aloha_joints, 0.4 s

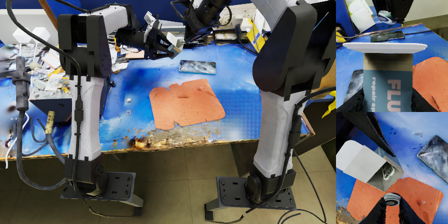R joints 17 121 126 -77 -20 -13, 426 -33 212, 17 42 -89, 58 -77 -26, 16. L joints -5 141 121 -78 77 103, 442 26 153, -13 -97 -22, -98 15 -9, 37. Camera -75 1 562, 53 5 -85, 5 -100 -3
[-0.094, 2.461, 2.111, -1.356, 1.346, 1.803, 0.40, 0.304, 2.107, 2.199, -1.350, -0.357, -0.233, 0.17]

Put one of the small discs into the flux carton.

[-0.094, 2.461, 2.111, -1.356, 1.346, 1.803, 0.37, 0.304, 2.095, 2.210, -1.340, -0.371, -0.248, 0.09]
